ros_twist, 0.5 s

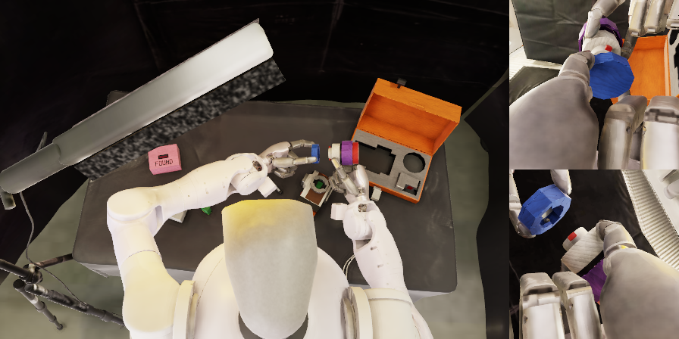R 449 -184 204, 48 73 49, -83 19 52, 51, tips -44 -73 200, -41 -136 198, -18 -80 97, 2 -80 89, 20 -86 80. L 452 -126 188, -18 -98 10, 74 -20 -64, 54, tips -46 72 199, -44 139 199, -16 78 99, 5 79 94, 23 83 83. Camera 9 25 1272, 34 2 -94, 3 -100 -1

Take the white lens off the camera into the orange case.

right_twist: {linear: {x: 0.000, y: 0.001, z: 0.000}, angular: {x: 0.00, y: 0.00, z: 0.00}}
right_gripper: {position: 0.043}
right_thumb: {thumb_x: 0.000, thumb_y: 0.000, thumb_z: 0.000}
right_index: {index_x: 0.000, index_y: 0.000, index_z: 0.000}
right_middle: {middle_x: 0.000, middle_y: 0.000, middle_z: 0.000}
right_ring: {ring_x: 0.000, ring_y: 0.000, ring_z: 0.000}
right_little: {little_x: 0.000, little_y: 0.000, little_z: 0.000}
left_twist: {linear: {x: 0.001, y: -0.009, z: 0.005}, angular: {x: 0.00, y: -0.01, z: 0.00}}
left_gripper: {position: 0.041}
left_thumb: {thumb_x: 0.000, thumb_y: 0.000, thumb_z: 0.000}
left_index: {index_x: 0.000, index_y: 0.000, index_z: 0.000}
left_middle: {middle_x: 0.000, middle_y: 0.000, middle_z: 0.000}
left_ring: {ring_x: 0.000, ring_y: 0.000, ring_z: 0.000}
left_little: {little_x: 0.000, little_y: 0.000, little_z: 0.000}
